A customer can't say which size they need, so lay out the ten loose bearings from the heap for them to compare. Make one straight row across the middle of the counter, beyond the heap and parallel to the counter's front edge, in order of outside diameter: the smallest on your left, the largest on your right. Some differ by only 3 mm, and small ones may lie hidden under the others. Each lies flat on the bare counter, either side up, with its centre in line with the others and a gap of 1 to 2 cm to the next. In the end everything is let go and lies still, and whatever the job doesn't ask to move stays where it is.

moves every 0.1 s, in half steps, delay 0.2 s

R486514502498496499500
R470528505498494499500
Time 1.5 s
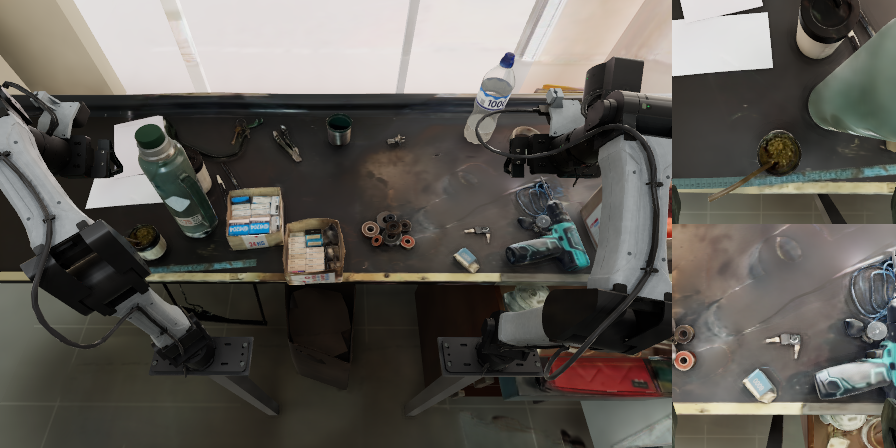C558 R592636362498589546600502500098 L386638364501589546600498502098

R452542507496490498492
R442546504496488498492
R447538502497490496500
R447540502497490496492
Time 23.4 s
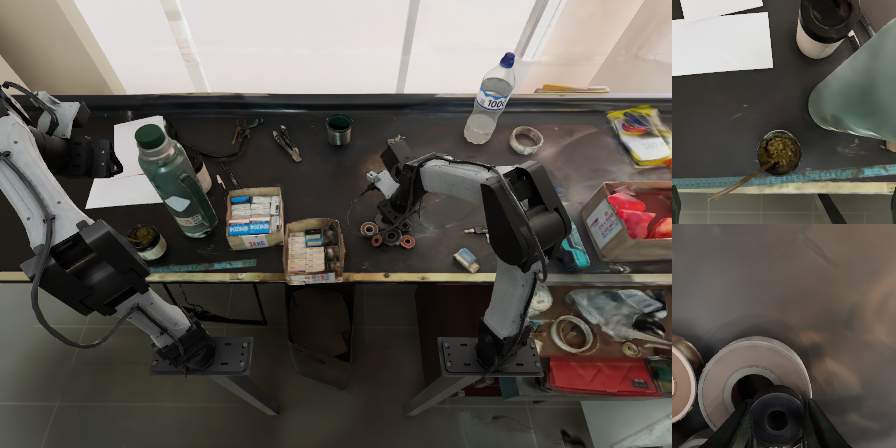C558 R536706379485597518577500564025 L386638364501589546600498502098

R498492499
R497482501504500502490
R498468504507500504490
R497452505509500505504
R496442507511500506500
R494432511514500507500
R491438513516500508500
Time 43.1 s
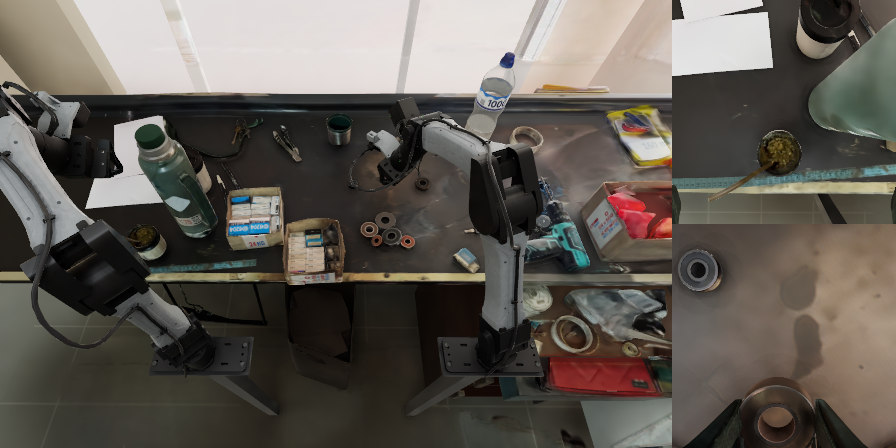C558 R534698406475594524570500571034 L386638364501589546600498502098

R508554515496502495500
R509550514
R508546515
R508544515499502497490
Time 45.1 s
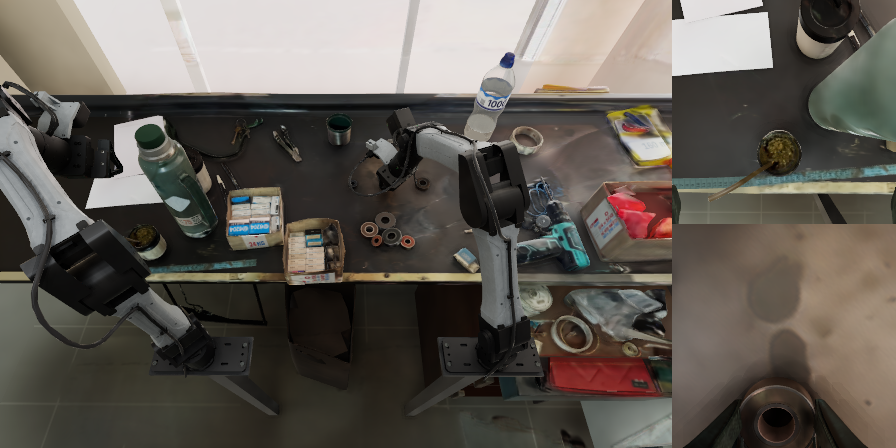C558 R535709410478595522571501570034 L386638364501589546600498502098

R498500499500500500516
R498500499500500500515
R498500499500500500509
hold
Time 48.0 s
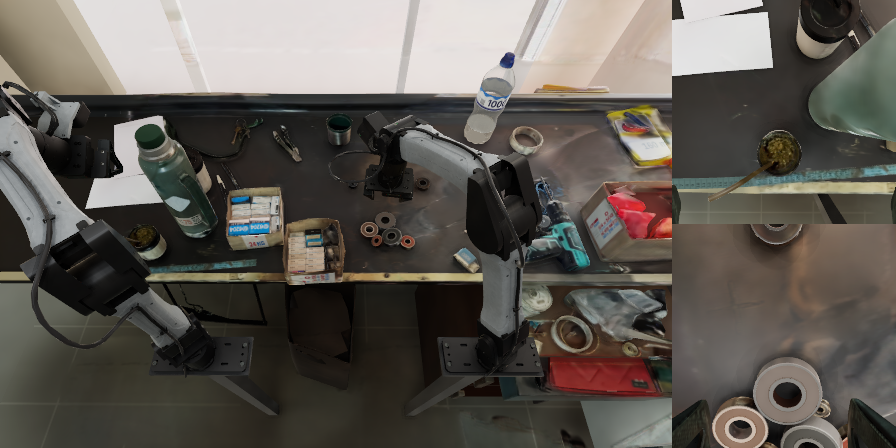C558 R532692385503599515599499484067 L386638364501589546600498502098

R506472476504522500500
R506472480506518501500
R506472476504514500500
R505472473504514500500
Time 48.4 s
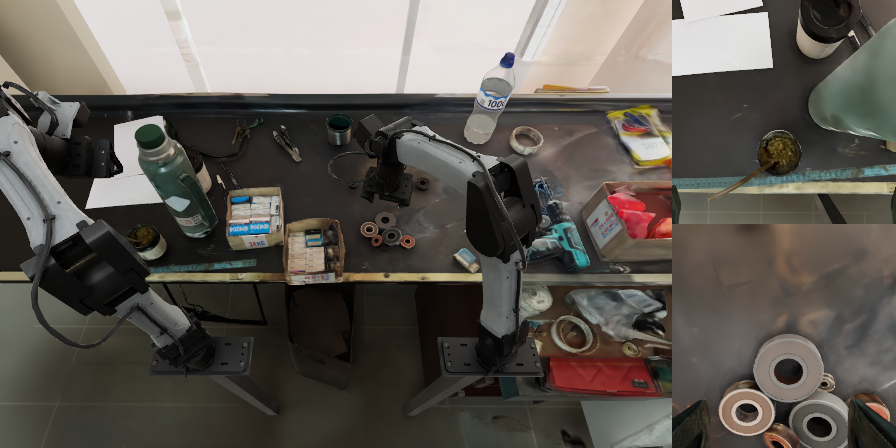C558 R531691381506599513596498472067 L386638364501589546600498502098

R506474471503512499500
R507474479504510500500
R507474486504508500500
R508476488505504498500
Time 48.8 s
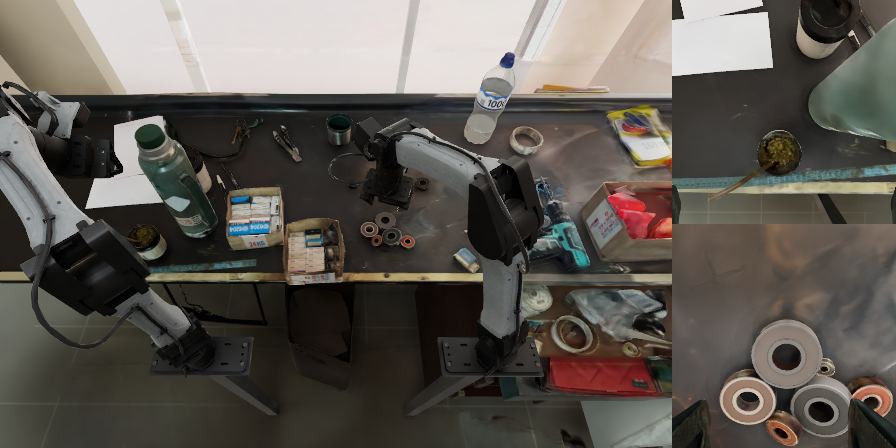C558 R531691379506599512594498467067 L386638364501589546600498502098

R507476490505504498500
R507476490
R507476490
R506480492
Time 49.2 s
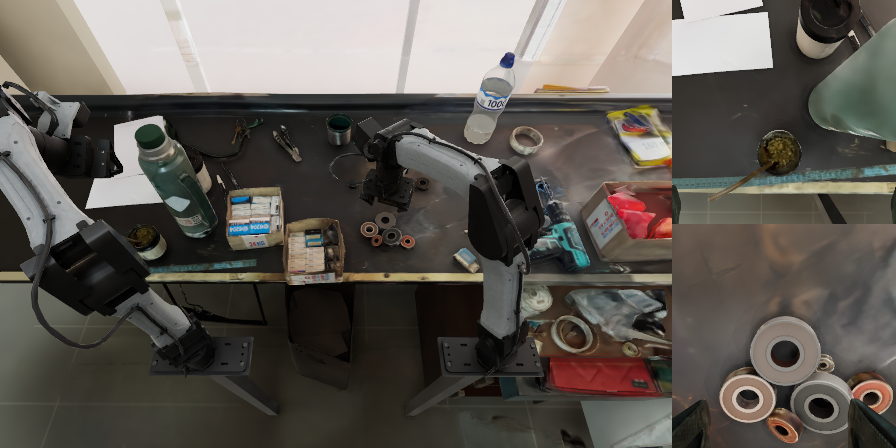C558 R531690378507599512594498465067 L386638364501589546600498502098

R505488496
R504498497
hold
hold
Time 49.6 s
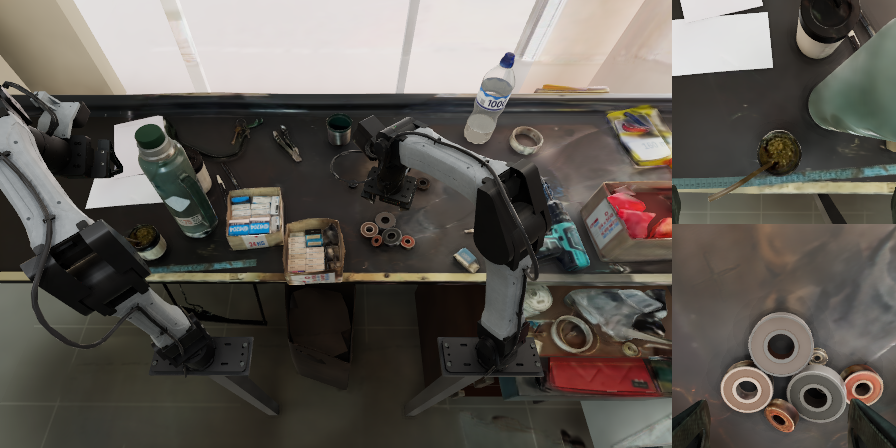C558 R532687377507599514593499464067 L386638364501589546600498502098

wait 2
R503518499
R506534501
R509556505499498502506
R508562511501498503506
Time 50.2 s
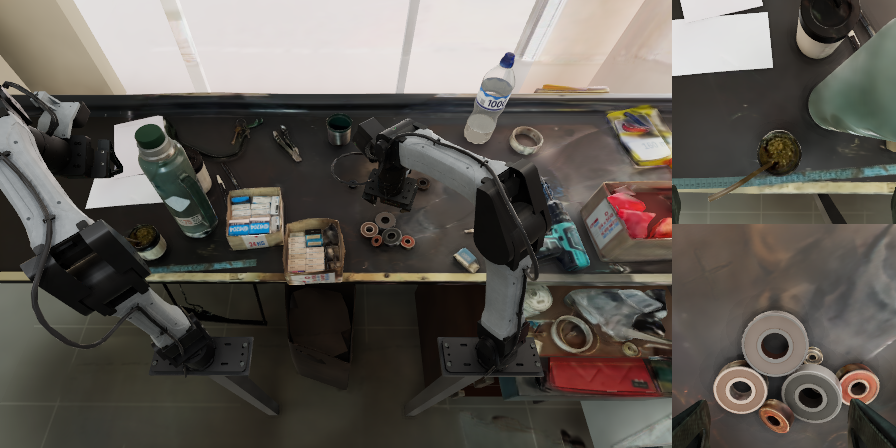C558 R532689377508599513593497464067 L386638364501589546600498502098

R508548506
R506544505
R504546509
R505548507
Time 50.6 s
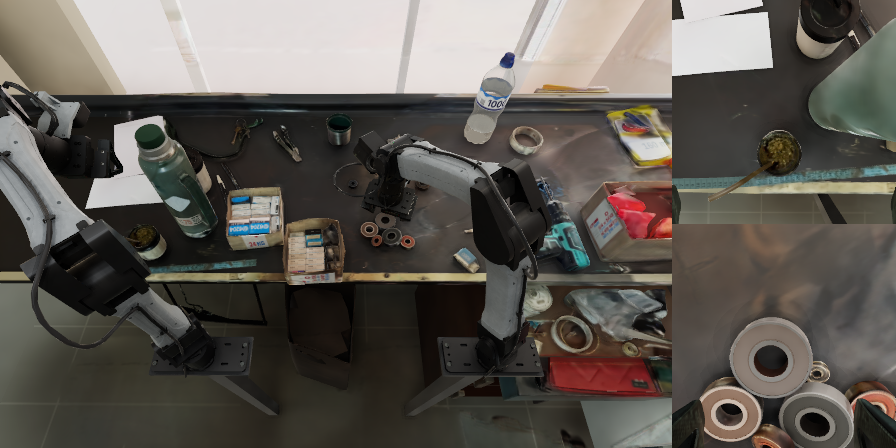C558 R533697376507599515593499464072 L386638364501589546600498502098

R506548505
R506548505495498497500
R506548505495498497500
R507546504495498497500
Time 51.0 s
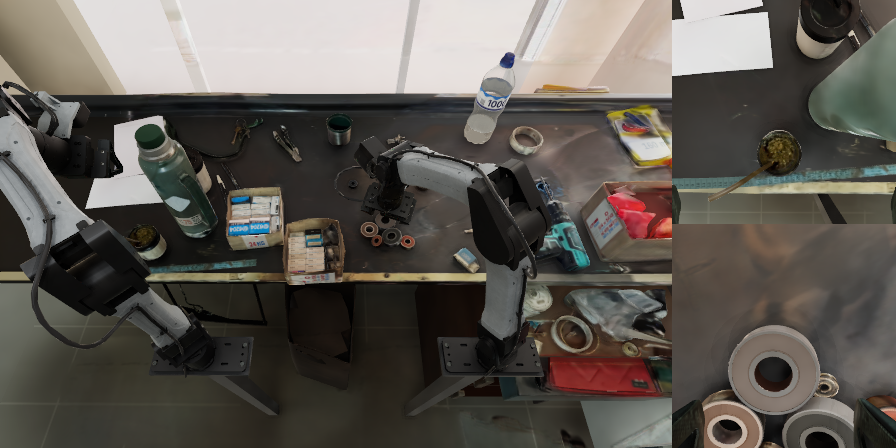C558 R532700377506598516593500464072 L386638364501589546600498502098

R504542505495498497500
R501540507495498497500
R498542508495498497500
R499536506495498497500
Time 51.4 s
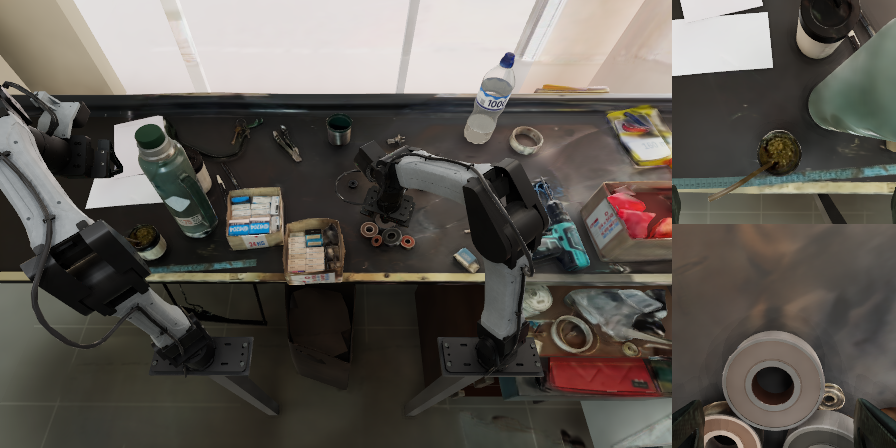C558 R532703377506598516593500464072 L386638364501589546600498502098

R501530507
R501524507
R501524507
R501524507
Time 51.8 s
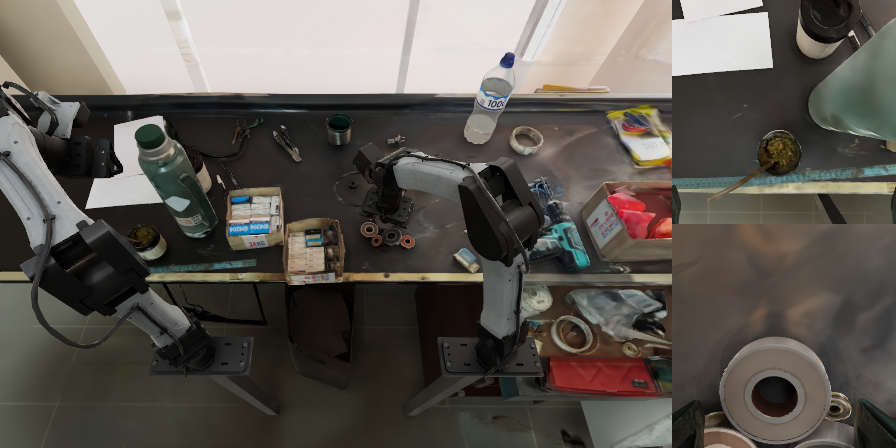C558 R532705377506599516593500464072 L386638364501589546600498502098

R501524507
R500518504
R499506506
R499500506
R499498506
